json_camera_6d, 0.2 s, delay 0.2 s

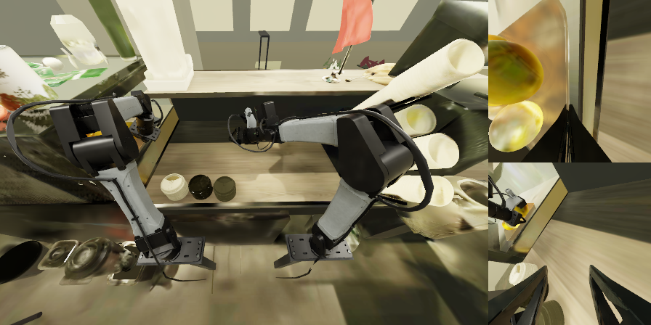R -36 -107 618, -74 2 67, 67 -9 74, 60. L -473 -107 662, -53 38 76, 84 34 42, 3. Camera 553, 0 -65 -76
{"right": {"position": [-0.036, -0.107, 0.618], "rotation": [-0.073, -0.996, -0.050, 0.666, -0.086, 0.741], "gripper": 0.060}, "left": {"position": [-0.473, -0.107, 0.662], "rotation": [0.103, -0.861, 0.498, 0.843, 0.342, 0.416], "gripper": 0.003}}

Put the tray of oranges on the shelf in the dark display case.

{"right": {"position": [-0.036, -0.107, 0.619], "rotation": [-0.073, -0.996, -0.050, 0.666, -0.086, 0.741], "gripper": 0.060}, "left": {"position": [-0.487, -0.104, 0.651], "rotation": [0.071, -0.841, 0.536, 0.791, 0.375, 0.484], "gripper": 0.000}}
